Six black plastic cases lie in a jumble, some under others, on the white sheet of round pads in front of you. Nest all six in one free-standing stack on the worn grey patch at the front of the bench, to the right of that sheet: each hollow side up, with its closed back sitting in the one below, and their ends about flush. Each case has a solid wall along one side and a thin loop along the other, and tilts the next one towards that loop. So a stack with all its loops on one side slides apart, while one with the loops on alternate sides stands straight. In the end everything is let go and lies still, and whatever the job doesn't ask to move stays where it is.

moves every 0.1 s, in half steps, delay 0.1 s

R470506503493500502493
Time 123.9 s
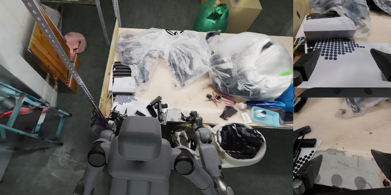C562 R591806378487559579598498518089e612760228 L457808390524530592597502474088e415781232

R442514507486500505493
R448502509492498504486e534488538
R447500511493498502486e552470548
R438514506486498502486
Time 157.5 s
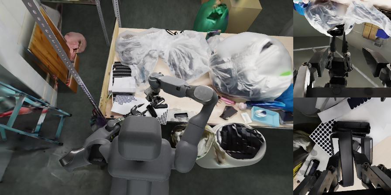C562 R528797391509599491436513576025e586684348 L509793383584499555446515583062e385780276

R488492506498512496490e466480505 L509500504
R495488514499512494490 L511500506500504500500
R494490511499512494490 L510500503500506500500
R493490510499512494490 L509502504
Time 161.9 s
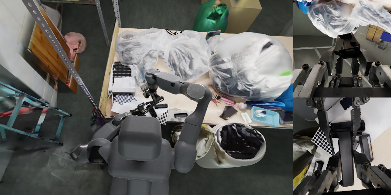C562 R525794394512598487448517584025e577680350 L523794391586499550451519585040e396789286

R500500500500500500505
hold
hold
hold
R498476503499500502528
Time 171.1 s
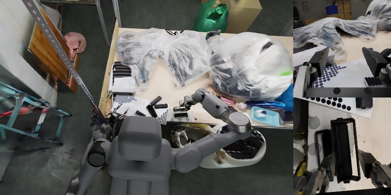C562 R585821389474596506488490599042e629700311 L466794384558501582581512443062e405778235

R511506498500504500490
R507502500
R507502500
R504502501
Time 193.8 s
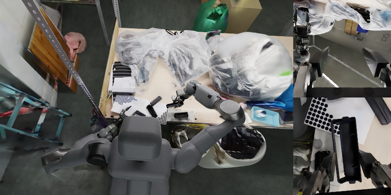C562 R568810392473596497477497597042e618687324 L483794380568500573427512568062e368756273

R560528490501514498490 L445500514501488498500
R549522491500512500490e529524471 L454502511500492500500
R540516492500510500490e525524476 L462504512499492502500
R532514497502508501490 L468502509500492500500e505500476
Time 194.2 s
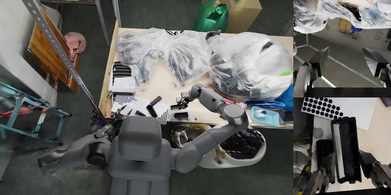C562 R578815390474596500485496599042e622690319 L474794382563500578423512563062e367752270

R526510499 L476502505500492500500e510510470
R521510498500504500490 L478504506500492500500
R520510497500506500490 L484502505
R518508496 L486500505
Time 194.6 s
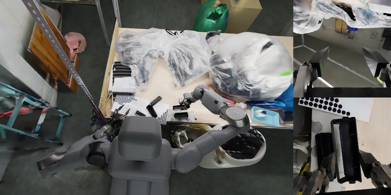C562 R583817390473596501488495599042e624693317 L469794383560500580420512559062e367752266

R518508496501504498490 L484502505500496500500e509510477
R517508497 L484502505e514514471
R515506496498504499490 L485502504500494500500
R508504499 L489502504
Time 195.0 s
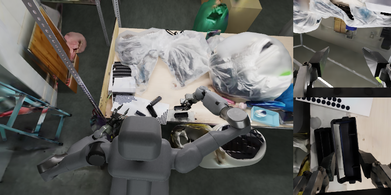C562 R586818389474596503491495599042e625693315 L467794384558499581419512558062e368753263

R506502499 L496502502
R504502498
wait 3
R503506475
R505510456
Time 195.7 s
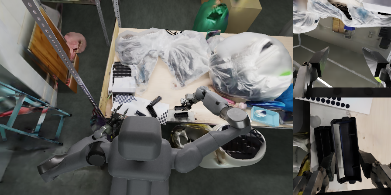C562 R587818389474597502492495600042e626693315 L466794384557500582418512557062e369753262

R501508461
R497508470
R499510474500498500490
R500512473
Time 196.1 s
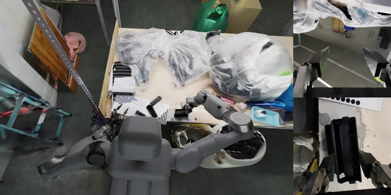C562 R587821382474597502492496600042e628694310 L466794384557499582418512557062e369753262

R500508480
R498504489
R498506496
R498512499
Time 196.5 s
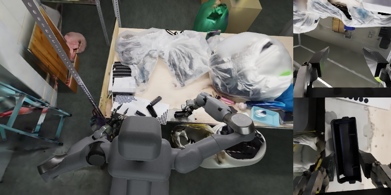C562 R588822378474597502492496600042e630695308 L466794384557499582418512557062e369753262

R500516497
R500516497
R500514500e502514504
R500508500498498499514e502512501
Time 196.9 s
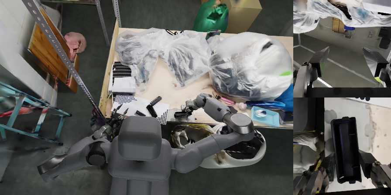C562 R588825378474597502491496600042e630696308 L466794384557499582418512557062e369753262

R499502502500500500514
R499498504500500500511
hold
hold
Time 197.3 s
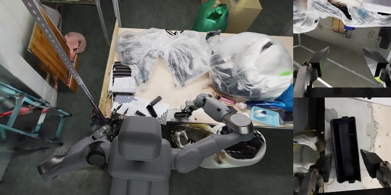C562 R588826378475597501491497600054e630697308 L466794384557499582418512557062e369753262

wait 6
R503484500
R504466498
R489448504507510498500
R475442507512520497500
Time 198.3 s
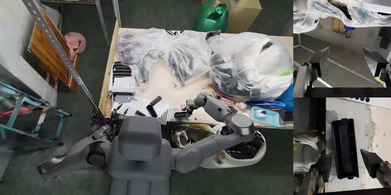C562 R588821378475597501493497600055e630696306 L466794384557499582418512557062e369753262

R446458505514524498500
R429480505514526498500
R434490499510518497500e506514495
R434496499510518497500e502516507
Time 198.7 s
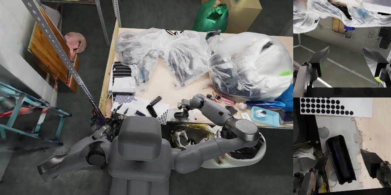C562 R579815380480597515511487599055e632696301 L466794384557499582418512557062e369753262

R425500504512524497500
R432502497510516497500
R432502495510516497500
R430504501511524496500
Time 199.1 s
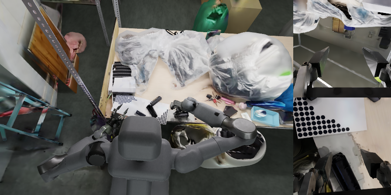C562 R567814382486596526527478594055e631697305 L466794384557499582418512557062e369753262

R434504496508516496500e443436580
R445504497510514490500e433442585
R438506504513522492500
R438506496509516494500
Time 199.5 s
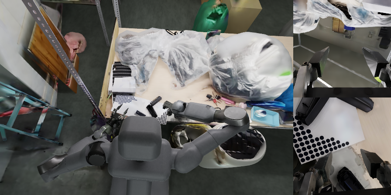C562 R554814384494593536542469585055e621689320 L466794384557499582418512557062e369753262

R435508494508516496500e435500579
R429508502512522494500e414502593
R434506501511516496500
R431510499511516496500
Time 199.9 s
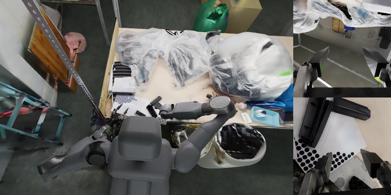C562 R542815385505590543554461574055e607690336 L466794384557499582418512557062e369753262

R430510503512522494500e385508582
R433510503510516497500e387500568
R436506510511516496500
R438506509512522494500
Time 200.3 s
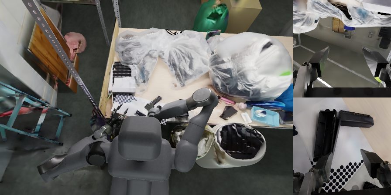C562 R530817385514586549564454562055e588692350 L466794384557499582418512557062e369753262

R435508507511518496500
R459506502506508499500e456532522
R468506503504508501500e469528515
R472504504506512499500
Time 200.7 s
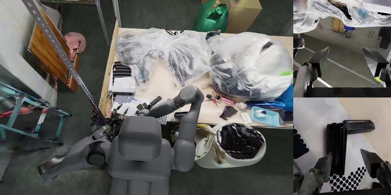C562 R521818387522583552569449551055e573698357 L466794384557499582418512557062e369753262

R469504505504510498500
R475504504504506498500
R480502503506506499500
R484502501503506500500
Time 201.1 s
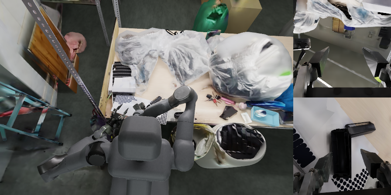C562 R516819387527580553572446545055e566702360 L466794384557499582418512557062e369753262

R484502501503506500500
R485502504503506500500
R484504501501504498500
R490500503
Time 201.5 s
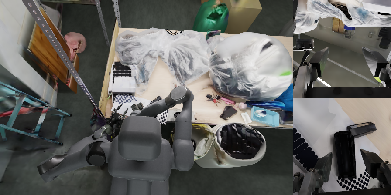C562 R513819387530579553573445541055e561704360 L466794384557499582418512557062e369753262

R496500502
hold
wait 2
R505518514504500495500
R508532523504500491500
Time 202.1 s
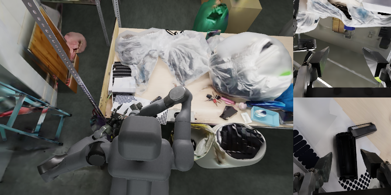C562 R512820388530579554573444540055e559705361 L466794384557499582418512557062e369753262

R510530517502500491500
R511524516500500493500
R511522516
R511522516501500496500
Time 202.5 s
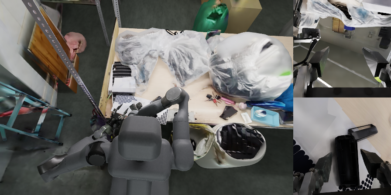C562 R513825392534576555570441539055e556709361 L466794384557499582418512557062e369753262

R511518513
R505512506
R506510505e506518502
R507510508e509520502
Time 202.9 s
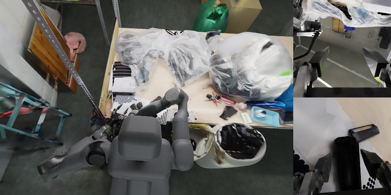C562 R514828394535576555569439539055e555711362 L466794384557499582418512557062e369753262

R510512507
R506512509
R505510506
R506506505501500498493
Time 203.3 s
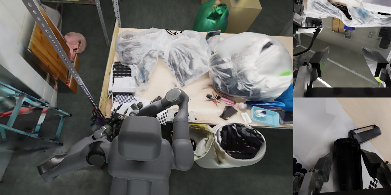C562 R515830395535576555569439539055e557714362 L466794384557499582418512557062e369753262

R504502501501500498493
R504502501500500497486
R502500501498500499486
R503500500500500500486
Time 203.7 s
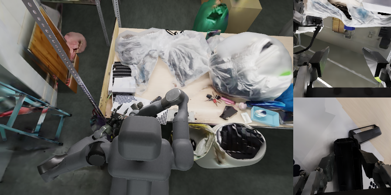C562 R516830396536575555569439539045e556714362 L466794384557499582418512557062e369753262

R501500498500500500486
R501500498500500500493
R500500500500500500493
R500500500500500500493
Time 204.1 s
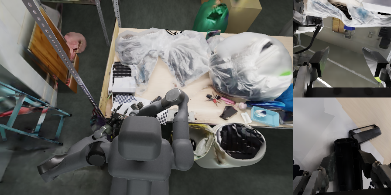C562 R516830396536575555569439539042e556714362 L466794384557499582418512557062e369753262

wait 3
R497492498
R494486495
R486476495
R482470494
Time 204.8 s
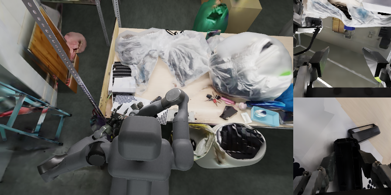C562 R516829395536575555569439539042e557713362 L466794384557499582418512557062e369753262

R480446493496492502490
R482424494492486504490
R503418502488480509490
R525426503484472511490
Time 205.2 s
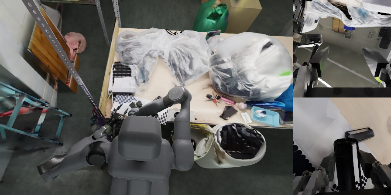C562 R513819393531579553567442547042e562705360 L466794384557499582418512557062e369753262

R555450503483472510490
R569470501483472510490
R553488499488484506490e564448460
R556494499488486506490e555446456
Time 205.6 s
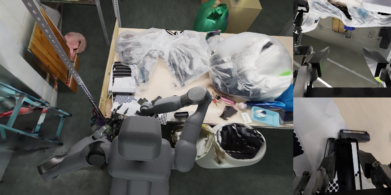C562 R522811393515587547559454567042e584693352 L466794384557499582418512557062e369753262

R564490505485476507490
R560494502489488502490
R557496500489486504490e540456452
R560496497484474508490e544444440
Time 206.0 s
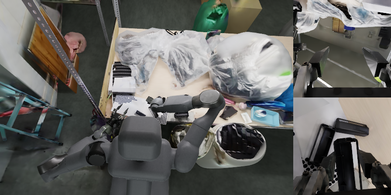C562 R531811392505592539550464578042e597686342 L466794384557499582418512557062e369753262

R562490506490488503490
R560492510489488504490
R563496502484474508490e524462453
R557494510491488506490e500456470
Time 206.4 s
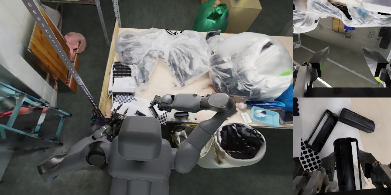C562 R541811390493596528537476590042e603678334 L466794384557499582418512556062e369753262

R564496510490488503490
R566500501484476505490
R559500511490486503490e498482486
R558500513492486504490e498490493
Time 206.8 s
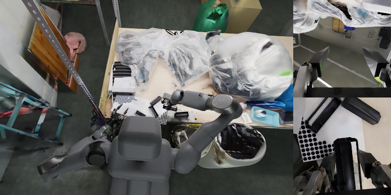C562 R552811390486597518526486596042e605673328 L466794384557499582418512556062e369753262

R566504501484476505490
R557504510490486503490
R552504514492488504490
R547508500487482508490
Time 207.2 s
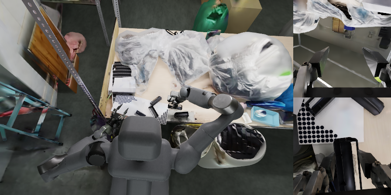C562 R562811390481598507512496599042e605672327 L466794384557499582418512556062e369753262

R557508507489486504490
R535506506494492501490
R527504507494492501490e512520504
R523504502493490502490e512522504
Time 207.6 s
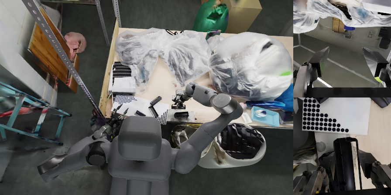C562 R570812389477597497502504600042e606675329 L466794384557499582418512556062e369753262

R521504508496494505490
R518502506498494503490
R518502506497494500490
R516502505497494500490
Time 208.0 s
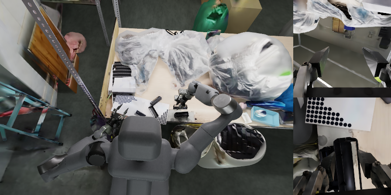C562 R574813389476597492497507600042e608679330 L466794384557499582418512556062e369753262

R516504505496494502490
R515504503496494502490
R511502506
R504500505
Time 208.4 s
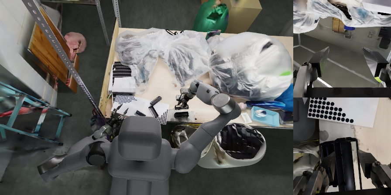C562 R577813389475596488493510599042e608680331 L466794384557499582418512556062e369753262

R499498504
hold
hold
hold
hold
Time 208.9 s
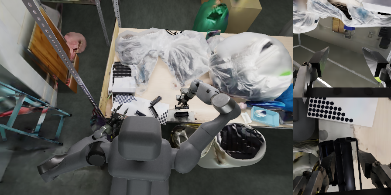C562 R578813390475596488493510599042e608681331 L466794384557499582418512556062e369753262

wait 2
R503506475498498499490
R504510454
R502508457
R503508465498500499490
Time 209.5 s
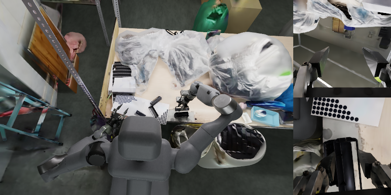C562 R578814385476596487491511599042e609680329 L466794384557499582418512556062e369753262

R504510471
R504510468497500498490
R503508472
R502504484e513506489
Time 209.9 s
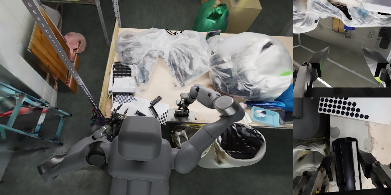C562 R578816379477596486491512599042e611679327 L466794384557499582418512556062e369753262

R503508492e513512492
R498512496
R498516496
R500516497
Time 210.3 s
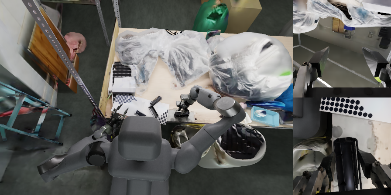C562 R578818378477596486491512599042e612681326 L466794384557499582418512556062e369753262

R501516498
R503510500500500500514
R500504500500500500514
R500500500500500500511
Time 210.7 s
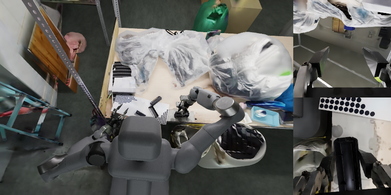C562 R579820377477596486491512599047e612682327 L466794384557499582418512556062e369753262

hold
hold
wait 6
R502484501
R503470502
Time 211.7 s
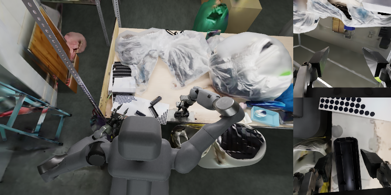C562 R579820377477596486490513599055e612681327 L466794384557499582418512556062e369753262

R492458507503514500500
R481454506503528500500
R459466505503532500500
R444482506503534500500
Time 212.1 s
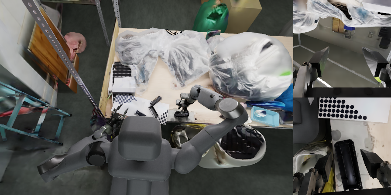C562 R576813379476597490504511599055e613678323 L466794384557499582418512556062e369753262

R434492501503534500500e513506489
R434496501503534500500e513510492
R428500499502534501500
R432504497501532498500
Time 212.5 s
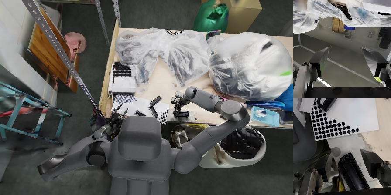C562 R565811381476597499531508595055e615678321 L466794384557499582418512556062e369753262

R432506497501532498500
R432508497503532500500
R432512497503532500500e469490532
R432512495501532498500e456482540
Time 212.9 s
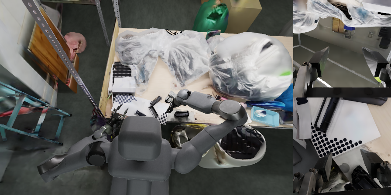C562 R552812382477597508555506583055e614680324 L466794384557499582418512556062e369753262

R441514496501532496500
R438516496501532498500
R439518495501528498500e445490544
R448516496501522498500e436480543
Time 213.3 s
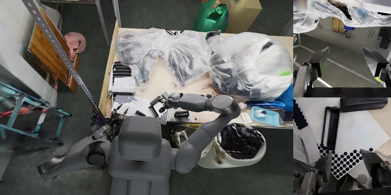C562 R539815383482597515575504566055e606679331 L466794384557499582418512556062e369753262

R465514497502518497500
R482508497501510498500
R480508493500508500500
R478506499500510500500e465490517
